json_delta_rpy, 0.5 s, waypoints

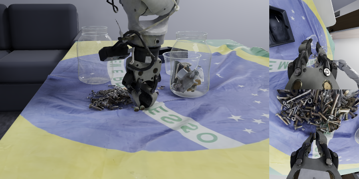R 435 -65 12, -9 15 -98, 86 50 0, 7. L 518 398 202, 85 -27 -45, 22 -60 77, 12. Camera 371 -774 266, 7 95 -29, 100 -7 0

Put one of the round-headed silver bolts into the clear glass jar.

{"right": {"position": {"x": -1.2, "y": 0.0, "z": 21.1}, "grip": 0.00}, "left": {"position": {"x": -0.1, "y": -0.1, "z": -0.2}, "rotation": {"roll": 0.0, "pitch": 0.0, "yaw": -0.1}, "grip": 0.09}}
